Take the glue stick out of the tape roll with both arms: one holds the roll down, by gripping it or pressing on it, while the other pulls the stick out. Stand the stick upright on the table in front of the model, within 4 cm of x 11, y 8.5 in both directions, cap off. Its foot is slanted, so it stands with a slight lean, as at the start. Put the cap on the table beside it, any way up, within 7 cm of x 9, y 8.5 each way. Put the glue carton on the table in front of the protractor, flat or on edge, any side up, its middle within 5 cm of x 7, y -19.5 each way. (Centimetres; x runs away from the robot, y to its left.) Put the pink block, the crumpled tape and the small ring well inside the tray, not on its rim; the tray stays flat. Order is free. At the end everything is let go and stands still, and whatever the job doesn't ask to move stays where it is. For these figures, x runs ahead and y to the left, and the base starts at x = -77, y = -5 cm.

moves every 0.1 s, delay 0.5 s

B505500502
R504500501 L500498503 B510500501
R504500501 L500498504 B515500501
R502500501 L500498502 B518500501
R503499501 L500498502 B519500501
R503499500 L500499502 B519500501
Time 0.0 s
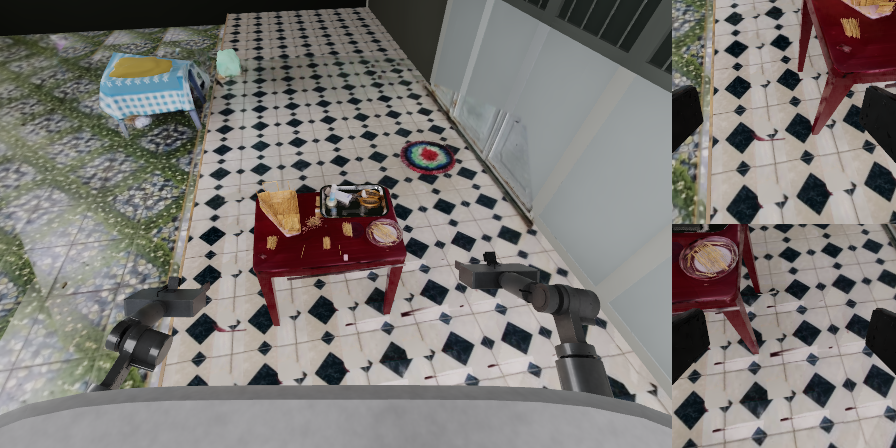C548 R605700387499568573600499503094e611657251 L394708374498566575600502501094e392659235 E500548

B519500501
B519500501
B519500501
B519500501
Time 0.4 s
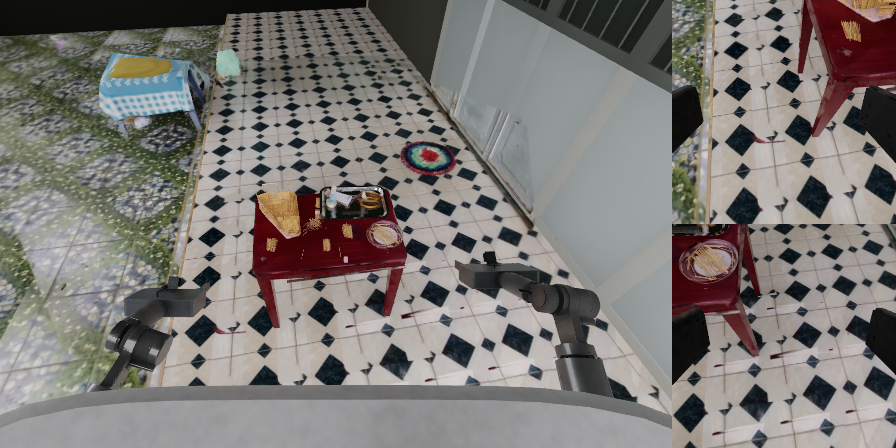C548 R605699387499568573600499503094e611657251 L394708374498566575600502501094e392659235 E500548

B519500501
B520500501
B520500501
B520500501
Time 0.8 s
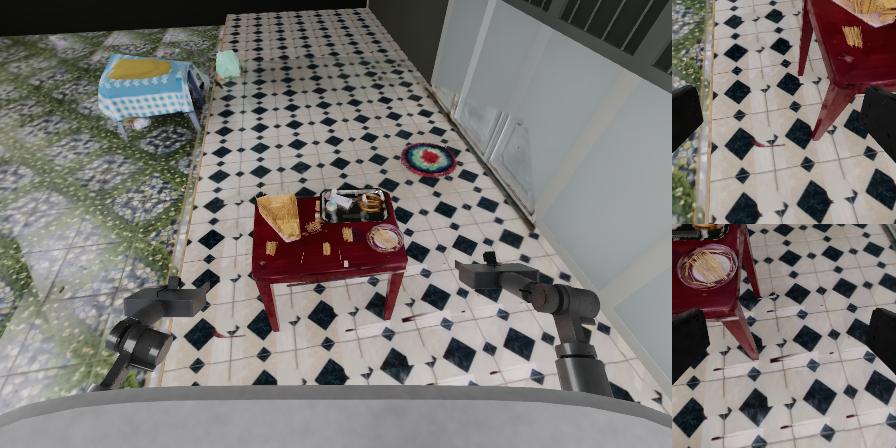C548 R605699387499568573600499503094e611657251 L394708374498566575600502501094e392659235 E500548

B519501501
B519501502
B519501502
B519501501
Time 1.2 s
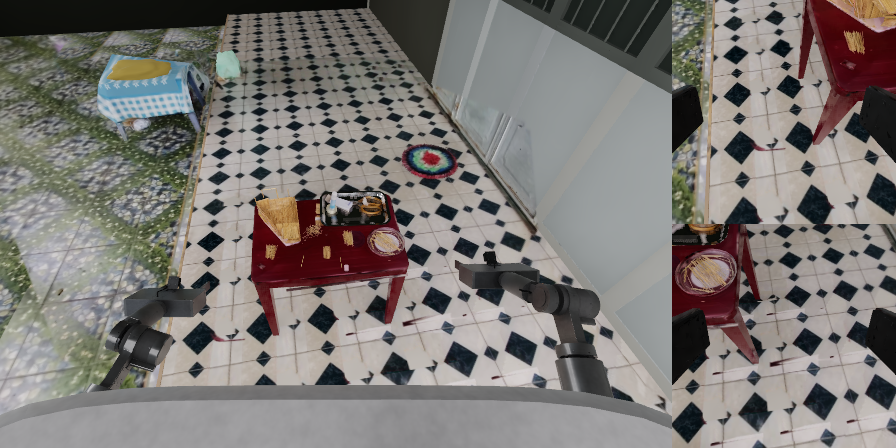C548 R605699387499568573600499503094e611657251 L394708374498566575600502501094e392659235 E500548

B519500501
B519500501
B519500501
B519501502
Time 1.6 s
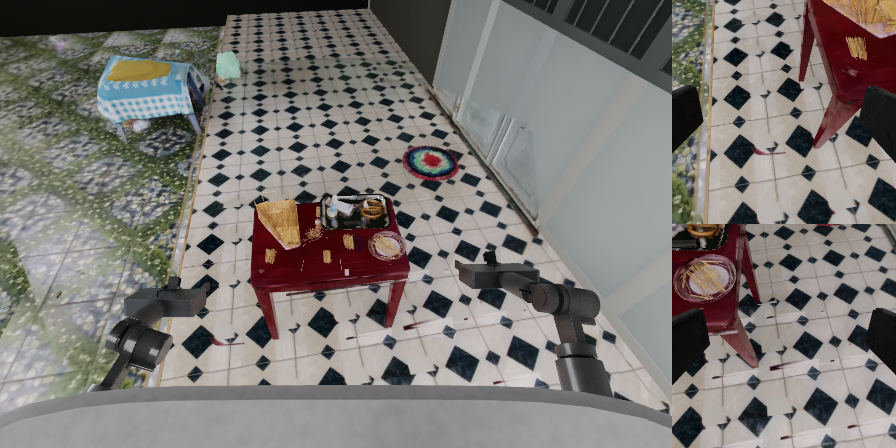C548 R605699387499568573600499503094e611657251 L394708374498566575600502501094e392659235 E500548

B520501502
B520501501
B520501501
B519501501
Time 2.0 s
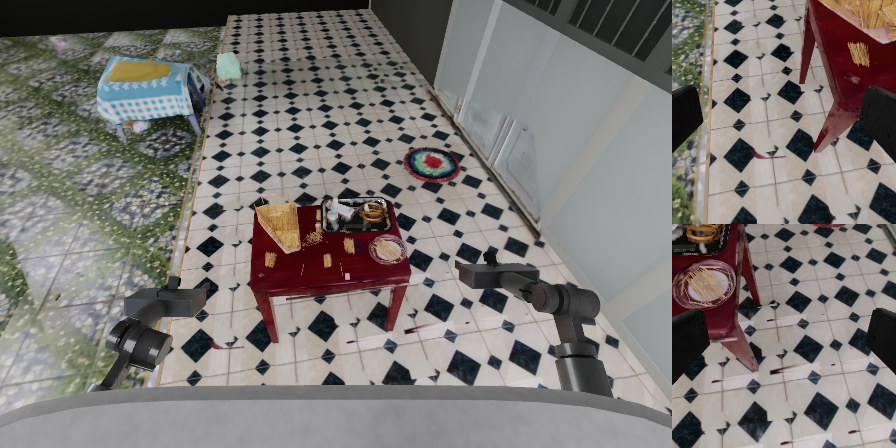C548 R605699387499568573600499503094e611657251 L394708374498566575600502501094e392659235 E500548

B519501501
B519500502
B519500502
B519500501
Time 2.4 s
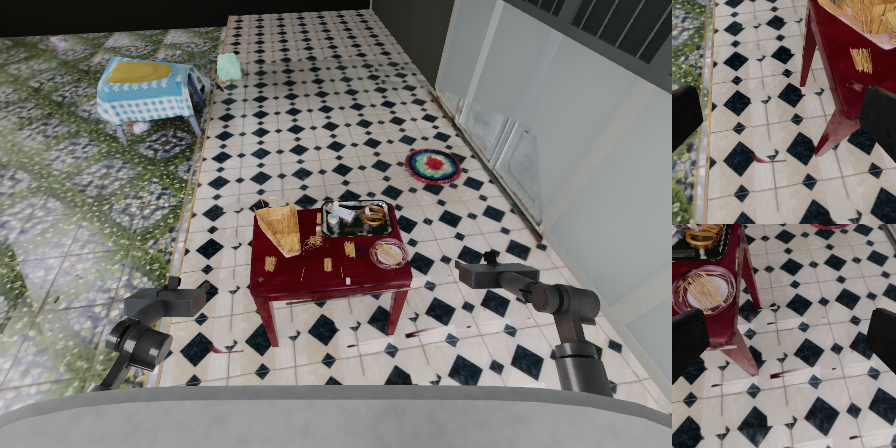C548 R605699387499568573600499503094e611657251 L394708374498566575600502501094e392659235 E500548

B519501501
B519501501
B520501501
B520501501
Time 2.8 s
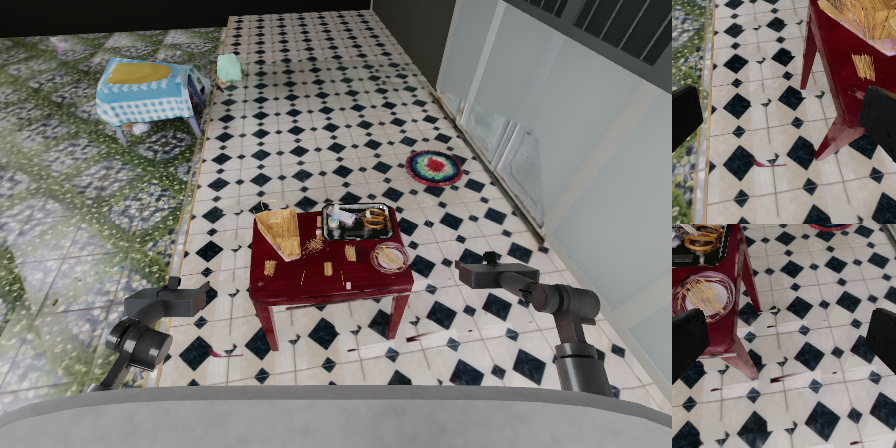C548 R605699387499568573600499503094e611657251 L394708374498566575600502501094e392659235 E500548

B520501502
B519501502
B519500501
B519500501
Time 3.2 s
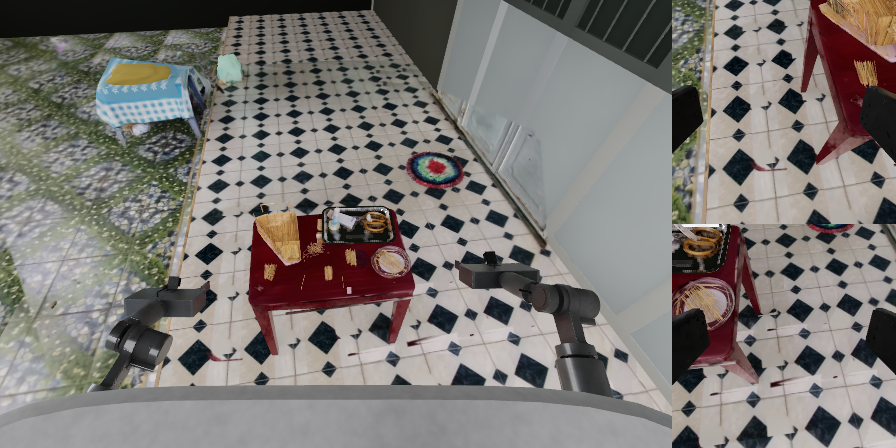C548 R605699387499568573600499503094e611657251 L394708374498566575600502501094e392659235 E500548

B519500501
B519501501
B519501501
B519501501
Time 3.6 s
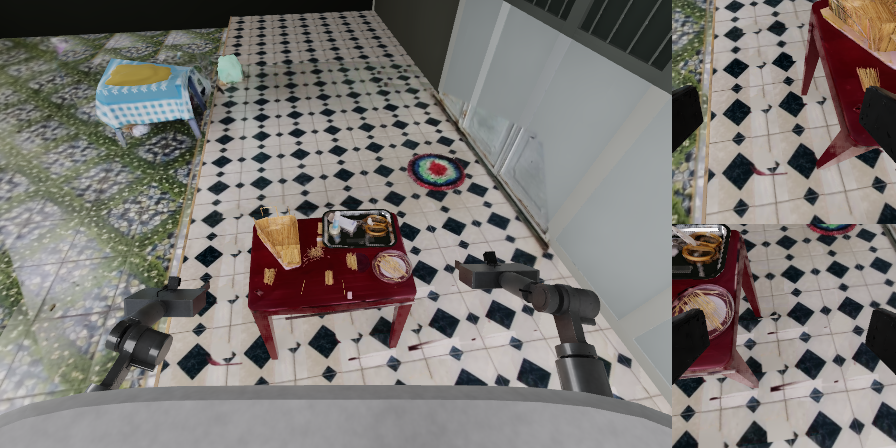C548 R605699387499568573600499503094e611657251 L394708374498566575600502501094e392659235 E500548

B519501502
B519501502
B519501501
B519501501
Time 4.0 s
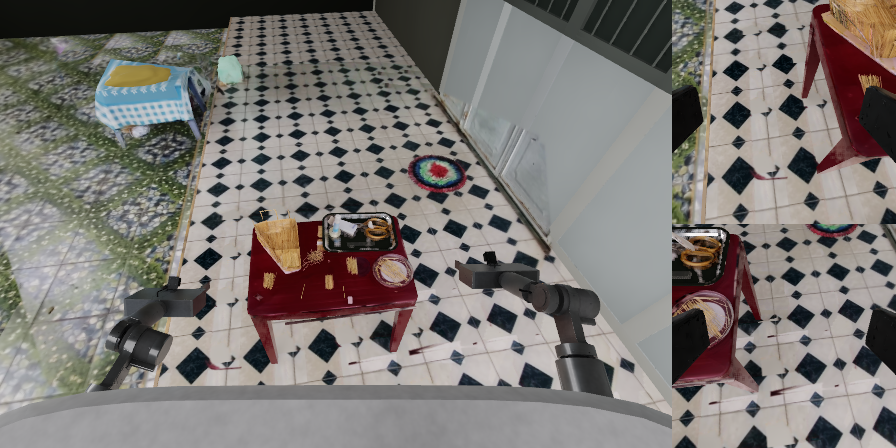C548 R605699387499568573600499503094e611657251 L394708374498566575600502501094e392659235 E500548

B520500501
B520500501
B520500502
B519501501
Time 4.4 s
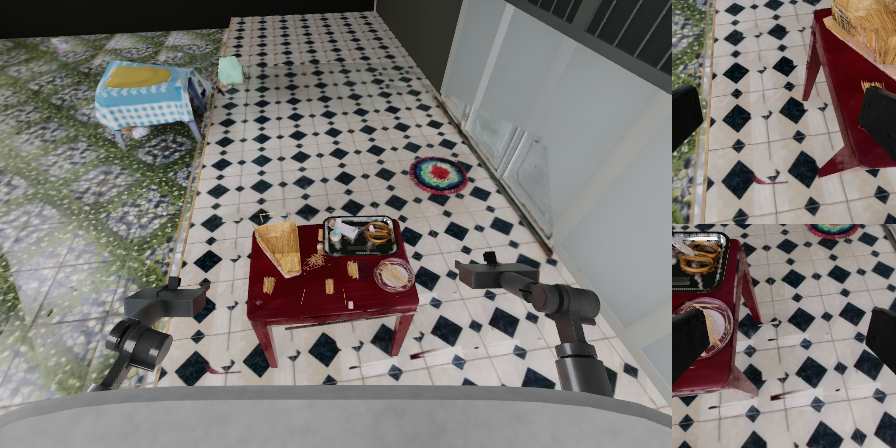C548 R605699387499568573600499503094e611657251 L394708374498566575600502501094e392659235 E500548

B519501501
B519501501
B519501502
B519501502
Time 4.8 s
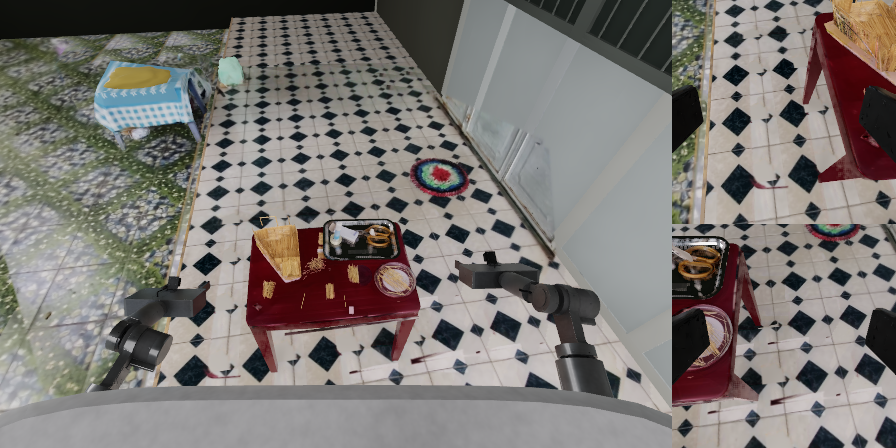C548 R605699387499568573600499503094e611657251 L394708374498566575600502501094e392659235 E500548

B519501501
B519501501
B520500501
B520500501
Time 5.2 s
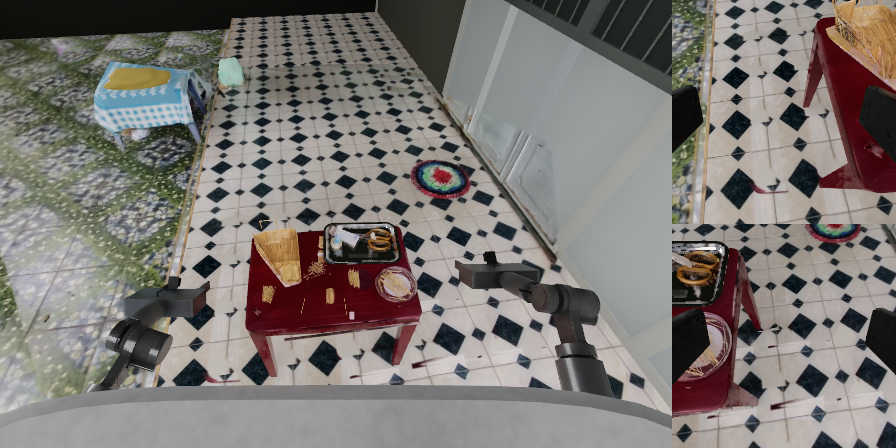C548 R605699387499568573600499503094e611657251 L394708374498566575600502501094e392659235 E500548

B520500501
B519501501
B519501502
B519501502
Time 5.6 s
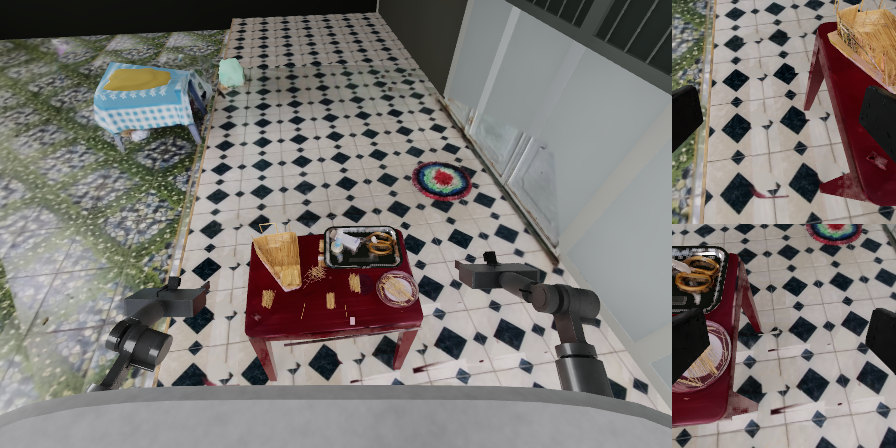C548 R605699387499568573600499503094e611657251 L394708374498566575600502501094e392659235 E500548

B519501501
B519501501
B519501501
B519501501
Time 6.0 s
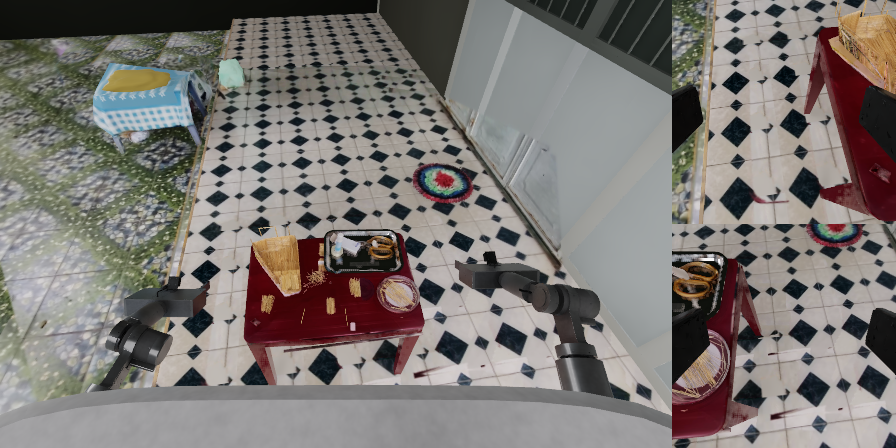C548 R605699387499568573600499503094e611657251 L394708374498566575600502501094e392659235 E500548

B519501502
B520501502
B520500501
B520500501
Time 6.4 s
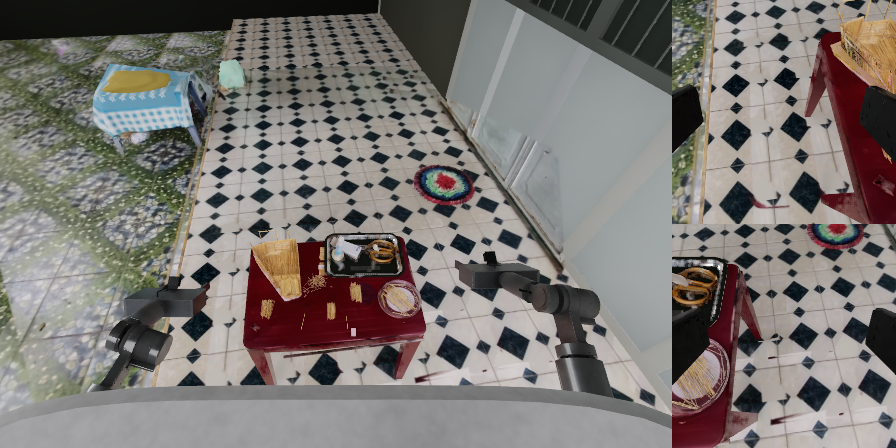C548 R605699387499568573600499503094e611657251 L394708374498566575600502501094e392659235 E500548

B519500501
B519501501
B519501501
B519501502
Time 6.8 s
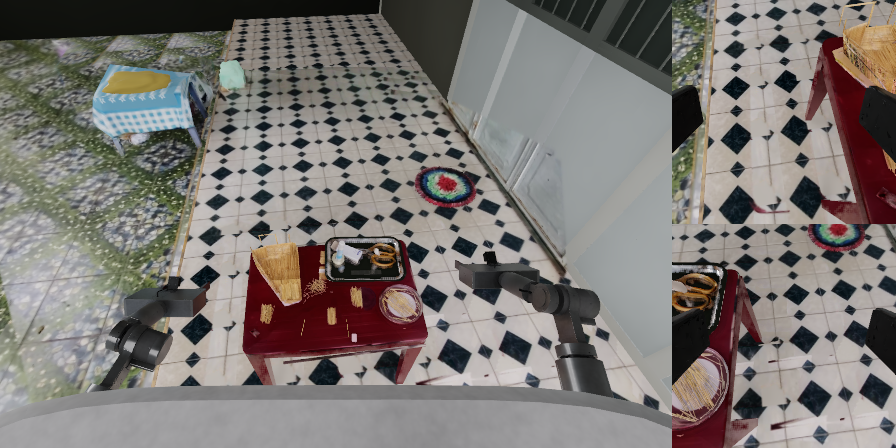C548 R605699387499568573600499503094e611657251 L394708374498566575600502501094e392659235 E500548

B519501502
B519501501
B519501501
B519501501
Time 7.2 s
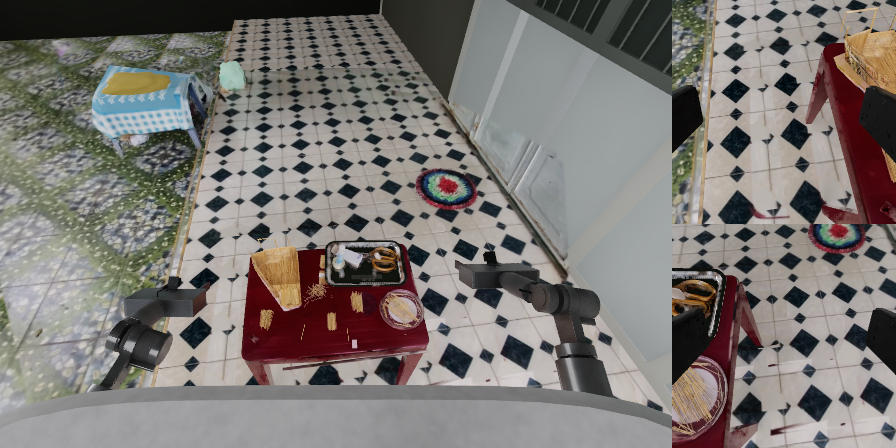C548 R605699387499568573600499503094e611657251 L394708374498566575600502501094e392659235 E500548

B520501501
B520501501
B520501502
B519501502
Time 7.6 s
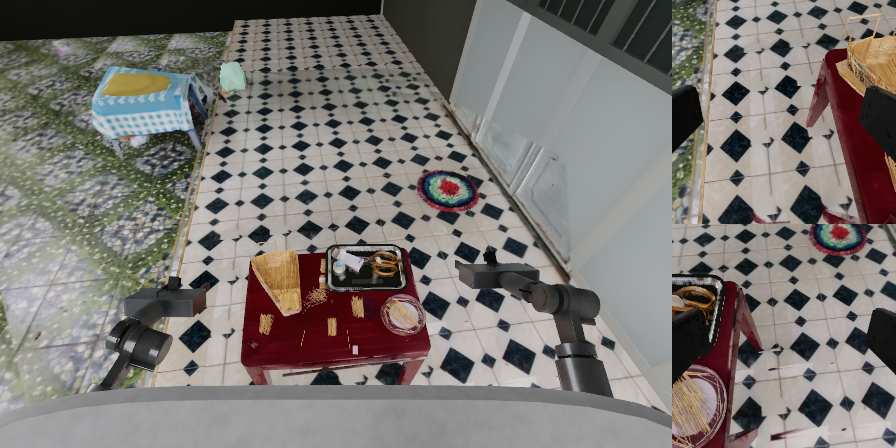C548 R605699387499568573600499503094e611657251 L394708374498566575600502501094e392659235 E500548

B519500501
B519500501
B519500501
B519501501
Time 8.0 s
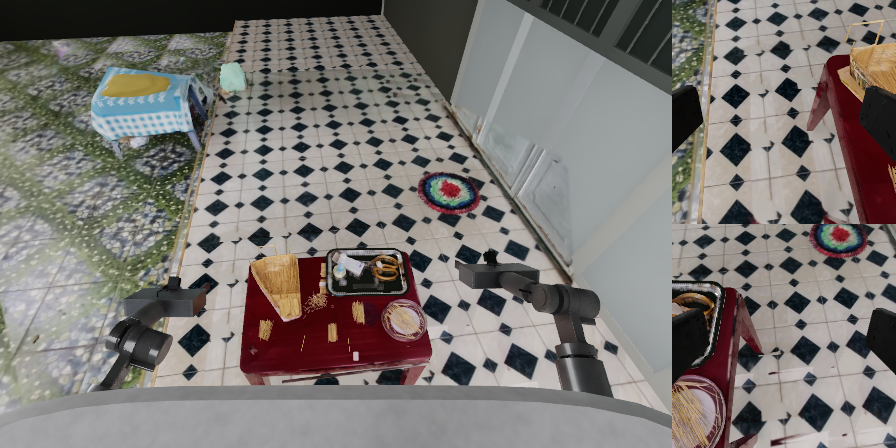C548 R605699387499568573600499503094e611657251 L394708374498566575600502501094e392659235 E500548

B519501501
B519501502
B519501502
B519501501
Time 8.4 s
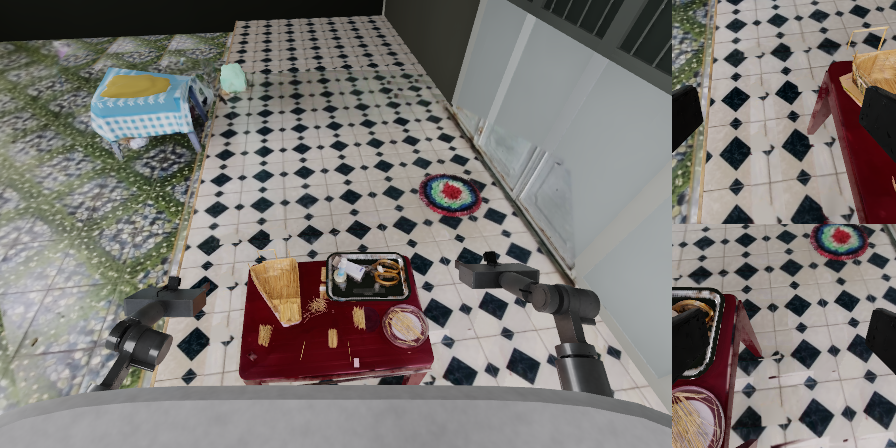C548 R605699387499568573600499503094e611657251 L394708374498566575600502501094e392659235 E500548

B520501501
B520501501
B520501501
B519501501
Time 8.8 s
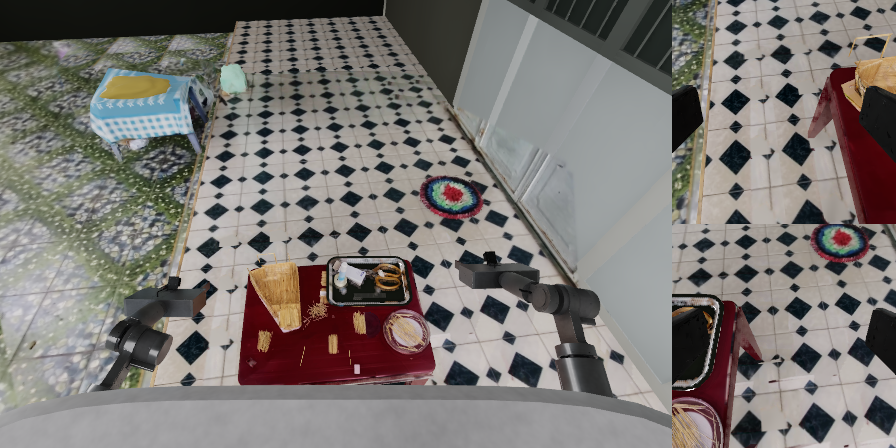C548 R605699387499568573600499503094e611657251 L394708374498566575600502501094e392659235 E500548

B519501502
B519500502
B519500501
B519500501
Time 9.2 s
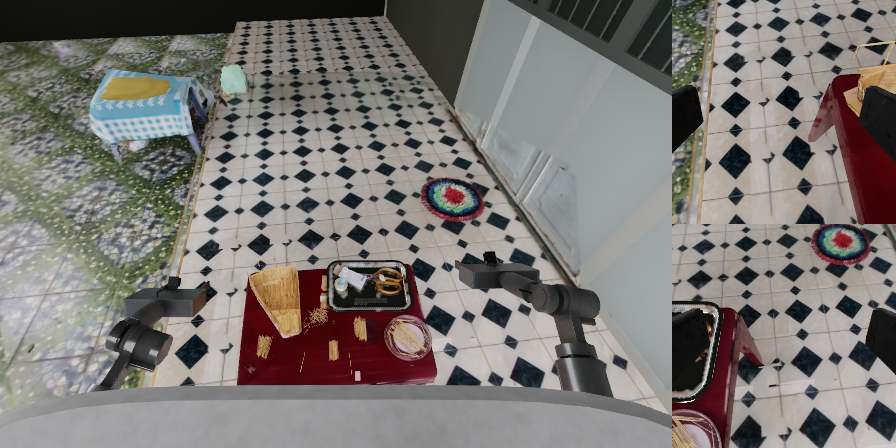C548 R605699387499568573600499503094e611657251 L394708374498566575600502501094e392659235 E500548

B519501501
B519501501
B519501501
B519501502
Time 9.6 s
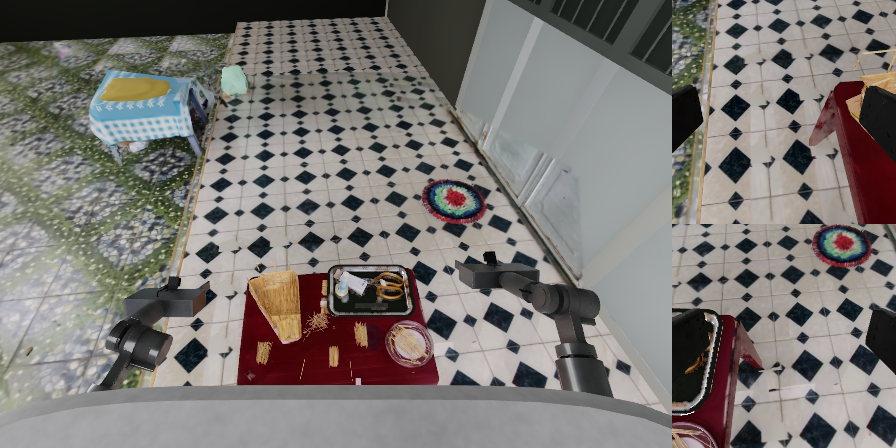C548 R605699387499568573600499503094e611657251 L394708374498566575600502501094e392659235 E500548

B520501502
B520501501
B520501501
B519501501
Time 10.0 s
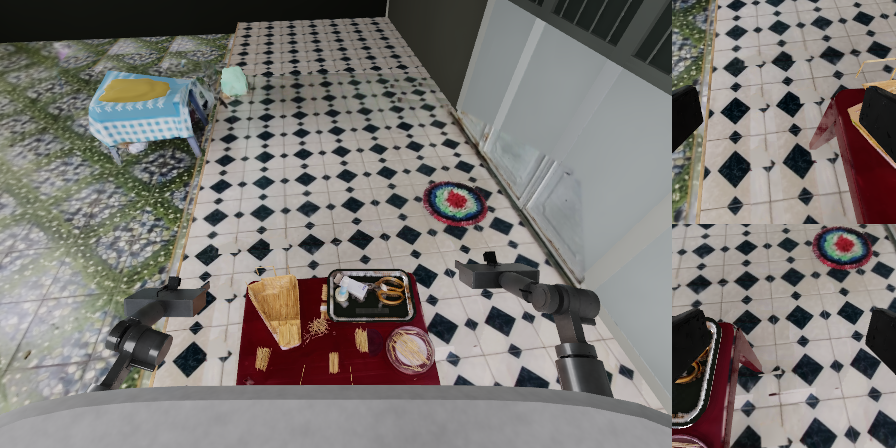C548 R605699387499568573600499503094e611657251 L394708374498566575600502501094e392659235 E500548

B519501501
B519501501
B519501502
B519500501
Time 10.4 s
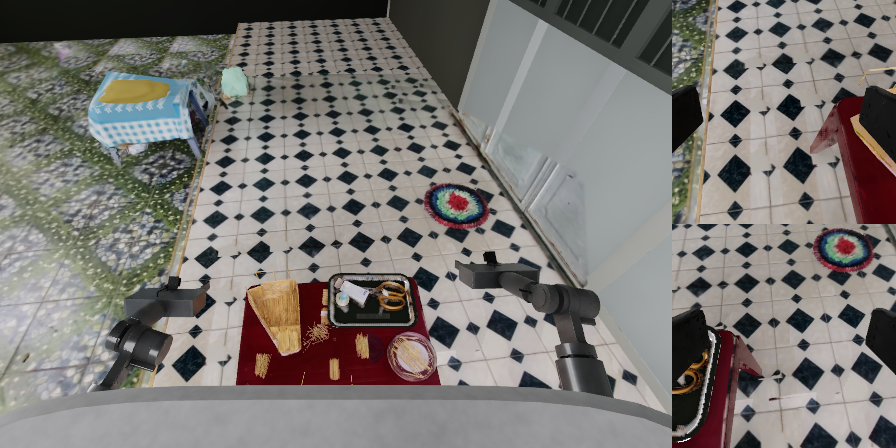C548 R605699387499568573600499503094e611657251 L394708374498566575600502501094e392659235 E500548

B519500501
B514500501
B510501501
B505501501
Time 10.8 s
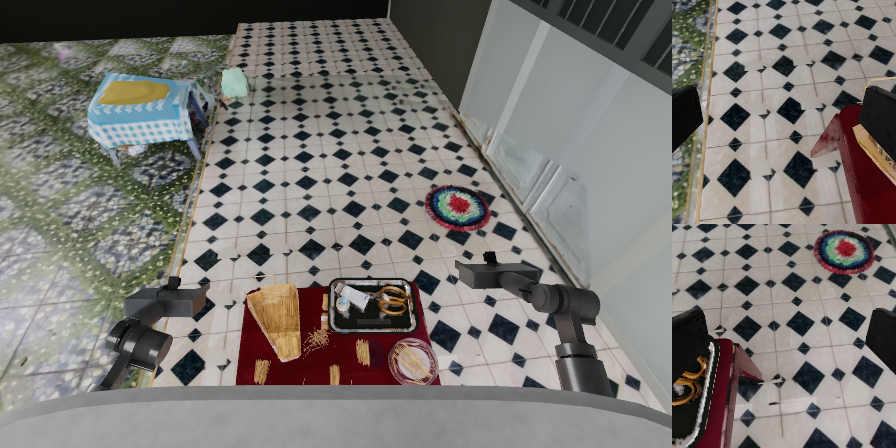C548 R605699387499568573600499503094e611657251 L394708374498566575600502501094e392659235 E500548

hold
hold
hold
R493502494498500500500 L503500496499504502500
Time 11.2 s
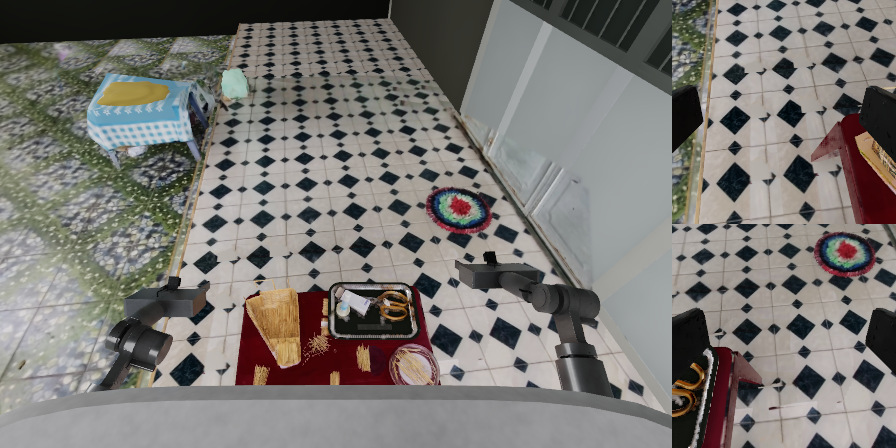C548 R605699387499568573600499503094e611657251 L394708374498566575600502501094e392659234 E500548

R487503487496500500500 L506501491498508504500
R472505472493500500492 L512502481496517508493
R460507459490501500492 L519503472494525511493
R451509452487501500490 L521505466493529513492
R449509449486500500493 L522505464493531514493
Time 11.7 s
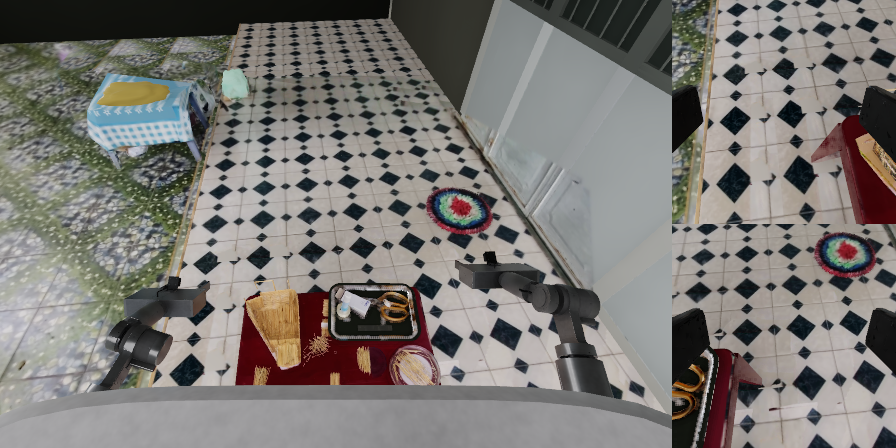C548 R605699387499569573600499502094e611657251 L395708374499566575600503499094e390658234 E500548

R449509450487500501491 L521504465494530514491
R449510448487500501493 L522504465493531514493
R448509448486500500491 L522505464493531514491e455472532
R448509449486501500492 L521503466493531514493
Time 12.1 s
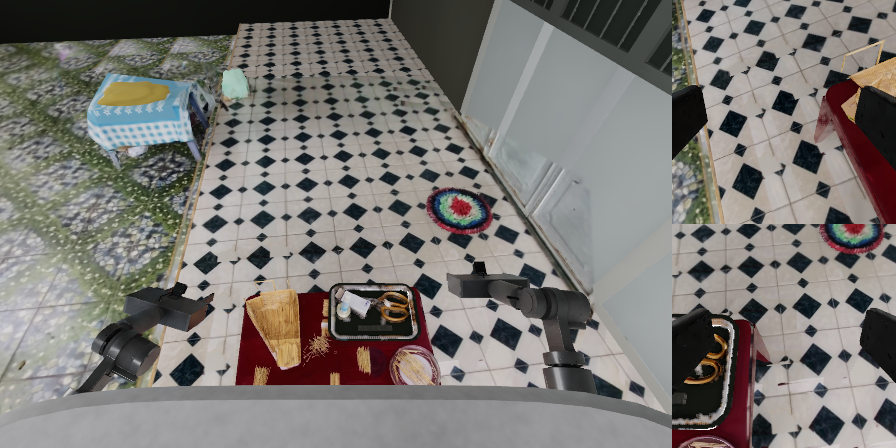C548 R593701374500577564600499501084e602658247 L402708365511571569595514471087e374655234 E500548

R450508450487501500490 L521503466493531514491
R448508448487500501493 L521502466493531514493
R448508448486500501491e478495493 L521502466493530514491
R449508449486500500493e482495497 L522502467494530514493
